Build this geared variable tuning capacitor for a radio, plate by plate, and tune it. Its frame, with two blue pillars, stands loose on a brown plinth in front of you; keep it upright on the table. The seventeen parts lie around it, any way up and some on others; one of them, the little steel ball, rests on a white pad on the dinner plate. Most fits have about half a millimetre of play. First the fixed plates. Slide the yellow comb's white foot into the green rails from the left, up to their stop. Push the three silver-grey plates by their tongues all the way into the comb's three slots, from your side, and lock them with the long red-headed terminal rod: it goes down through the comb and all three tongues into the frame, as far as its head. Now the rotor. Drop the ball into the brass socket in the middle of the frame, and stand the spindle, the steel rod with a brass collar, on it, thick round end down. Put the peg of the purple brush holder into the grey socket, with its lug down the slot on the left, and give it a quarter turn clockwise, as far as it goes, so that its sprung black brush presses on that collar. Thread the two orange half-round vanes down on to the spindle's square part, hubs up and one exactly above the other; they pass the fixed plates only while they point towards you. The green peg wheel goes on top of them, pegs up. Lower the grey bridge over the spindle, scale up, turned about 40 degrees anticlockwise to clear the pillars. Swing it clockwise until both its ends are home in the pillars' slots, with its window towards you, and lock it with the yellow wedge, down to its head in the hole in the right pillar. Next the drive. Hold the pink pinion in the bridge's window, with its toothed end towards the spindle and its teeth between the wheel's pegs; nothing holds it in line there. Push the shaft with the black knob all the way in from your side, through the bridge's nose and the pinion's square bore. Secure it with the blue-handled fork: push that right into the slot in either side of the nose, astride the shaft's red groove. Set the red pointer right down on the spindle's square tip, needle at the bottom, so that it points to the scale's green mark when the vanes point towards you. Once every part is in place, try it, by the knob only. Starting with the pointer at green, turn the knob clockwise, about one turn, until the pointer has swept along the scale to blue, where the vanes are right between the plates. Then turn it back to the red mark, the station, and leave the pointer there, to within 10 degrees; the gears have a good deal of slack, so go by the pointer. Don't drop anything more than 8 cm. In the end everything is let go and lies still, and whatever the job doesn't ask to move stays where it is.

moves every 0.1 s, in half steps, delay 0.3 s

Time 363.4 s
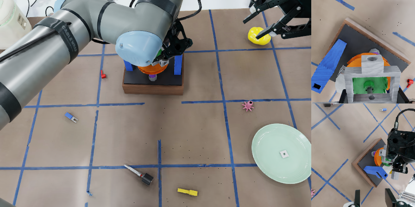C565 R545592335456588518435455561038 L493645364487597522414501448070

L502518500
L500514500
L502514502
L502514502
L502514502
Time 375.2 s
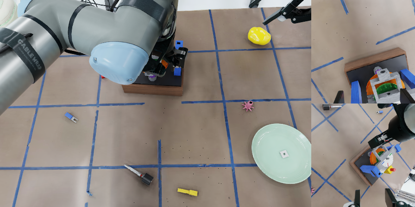C565 R545582335456588518435455561038 L496632341498599517407492535082

hold
L510510490496506502500
L537536459492522510500
L574578412484548520500
L611624356475576533500
L638666295467602545500
L612640324473586537500
L614658286467602543500
L579616338477574532500
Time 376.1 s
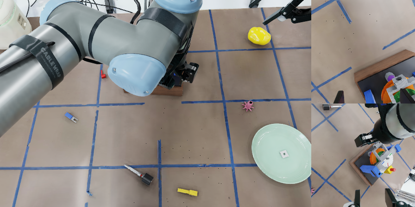C565 R545582335456588518435455561038 L504639332493599512415488551082

L580636298471592541500
L573648264467606547500
L554622305473588541500
L544626287469596545500
L530620289469594545500
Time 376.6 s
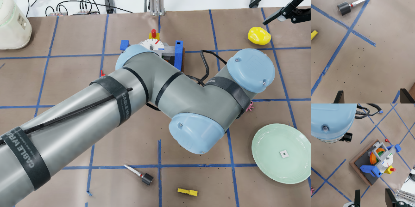C565 R545582335456588518435455561038 L520660303476597505452484586082

L518610300471590543500
L509590336477574536500
L502562388483552526500
L499540434490530516500
L497524464494516508500
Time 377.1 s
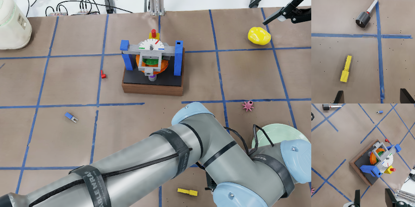C565 R545582335456588518435455561038 L527678271458590507502494600082

L498514482496508504500
L498510492
L498506496
L498506498
L498504500
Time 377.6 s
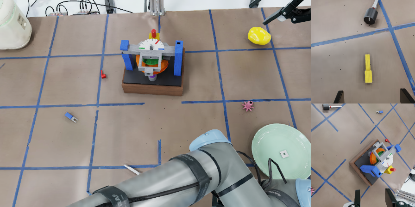C565 R545582335456588518435455561038 L527683260452587510520500598082

hold
hold
hold
hold
hold
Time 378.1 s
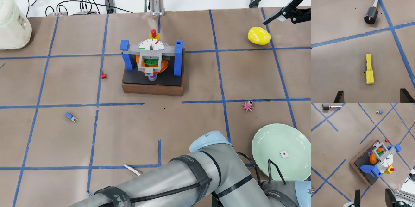C565 R545582335456588518435455561038 L527684260451587509521501598082

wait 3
L496506500502500500460
L492514500500500500460
L488522502500500500460
L484526502
L484526504500500500460
L484526502500500500473
L486524502500500502487
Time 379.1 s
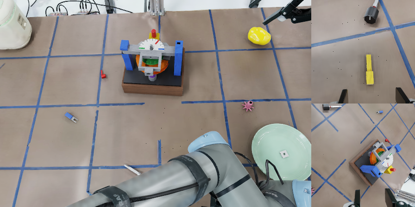C565 R545582335456588518435455561038 L526686260451587510520501598064

L488522502500500502488
L488520502500500502494
L490518502
L490516502
L492514502
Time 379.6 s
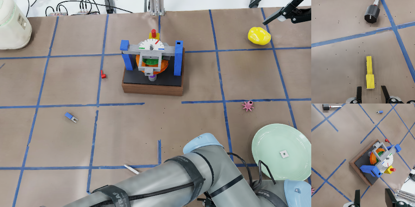C565 R545582335456588518435455561038 L524689261451587509520501598030

L492514500
L492514500
L494512500
L494512500
L494510500
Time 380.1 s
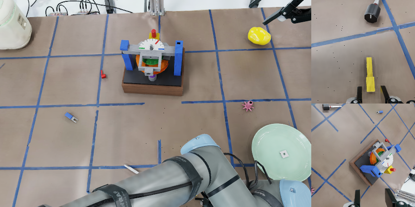C565 R545582335456588518435455561038 L523691261451587509520501598029

L494510500
L494510500
L494510500
L496508502
L496508502
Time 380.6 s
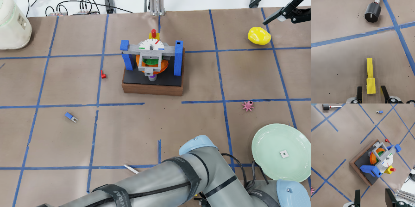C565 R545582335456588518435455561038 L522693261451587509520501598029

L496508502
L496508500
L494510500
L494510500
L496508500
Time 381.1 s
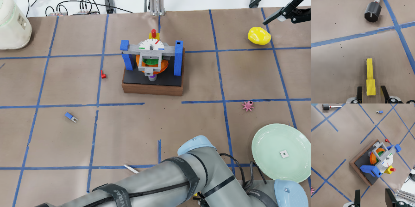C565 R545582335456588518435455561038 L522694261451587509520501598029

L496506500
L498504500
hold
hold
L498502500500502500473
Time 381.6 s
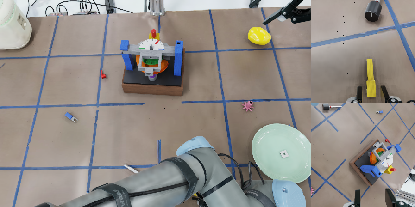C565 R545582335456588518435455561038 L521695261451587509520501598029

L500502500500502500473
L500500500500500500473
hold
L500498500500500500483
L500498498500500500490
L500488500500500500490
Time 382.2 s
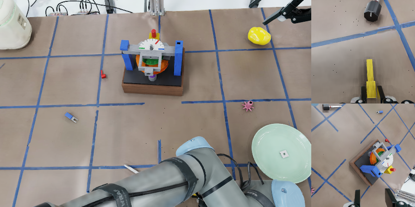C565 R545582335456588518435455561038 L521695262451587510520501598016

L500478500500500500490
L500448508502498498490
L502422516504496494490
L499404550510488486490
L496394582516480478490
L492392614521472470490
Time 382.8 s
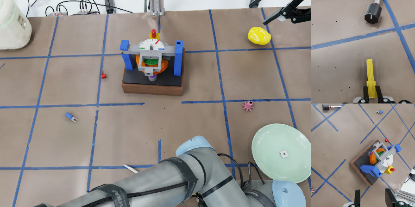C565 R545582335456588518435455561038 L521693261451586510520501598013

L491392636527466463490
L487394650529464459490
L488418618523472468490
L489418622523470468490
L487416626525470467490
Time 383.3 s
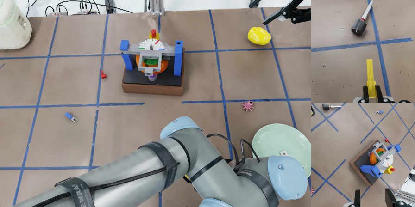C565 R545582335456588518435455561038 L520678274460591512509491599013

L487410640527466463490
L485402652529464461490
L488422618523472470490
L489418622523470468490
L489414628525468465490
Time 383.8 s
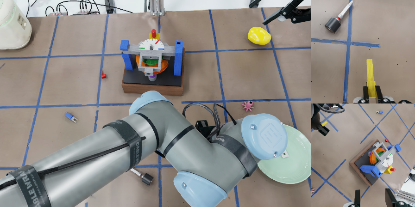C565 R545582335456588518435455561038 L519665294474595519490478597013

L489406642527466461490
L487398654531462459490
L491420620523472468490
L489416624525470467490
L489414628525470467490
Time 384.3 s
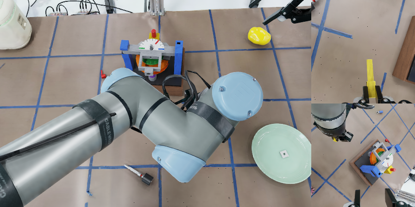C565 R545582335456588518435455561038 L517653314487595528469469590013

L487406642527466463490
L489416624525470467490
L490432602521474472490
L492452578516480478490
L493462562514484482490
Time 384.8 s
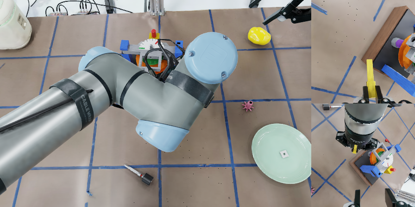C565 R545582335456588518435455561038 L515640333498592540449465579013

L495468554512486484490
L497470550512486486490
L497478538510490488490
L497482540512484484490
L497488542516480478490
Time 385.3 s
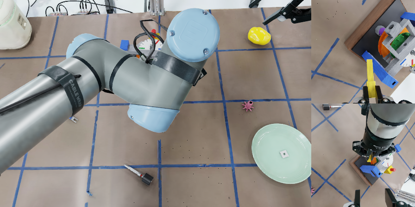C565 R545582335456588518435455561038 L514633345504588548437465570013

L497492538518478478490
L497498540521474472490
L497500544523470468490
L497500536519476474490
L495502538521474472490
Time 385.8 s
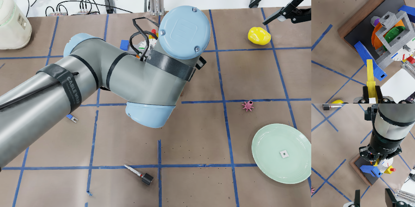C565 R545582335456588518435455561038 L514630352508584554428467561013

L495502538521474472490
L495502534519476474490
L495502534519476474490
L495502532519476474490
L495502532517476474490
